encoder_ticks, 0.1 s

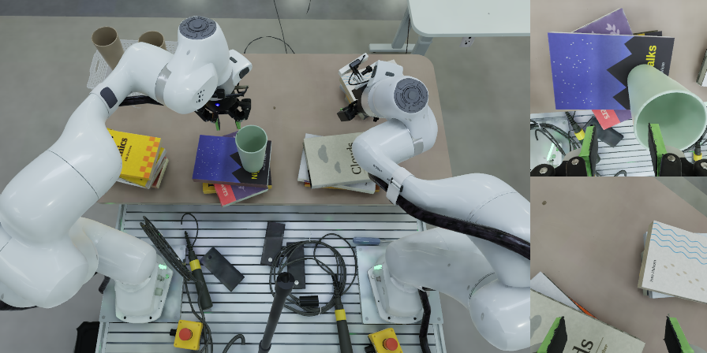R joints 16 -41 9 -156 -2 146 -9, 420 -241 232, 54 11 -84, 51 -83 22, 87. L joints -21 -26 -16 -125 -11 102 -33, 320 114 281, 1 -8 -100, 0 -100 8, 48. Camera -215 16 1171, 40 0 -92, 0 -100 0
2229,1578,2149,273,2020,3713,1948,87,1808,1750,1866,622,1924,3212,1672,48

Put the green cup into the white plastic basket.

2229,1578,2149,273,2020,3713,1948,87,1806,1745,1860,623,1918,3206,1663,48
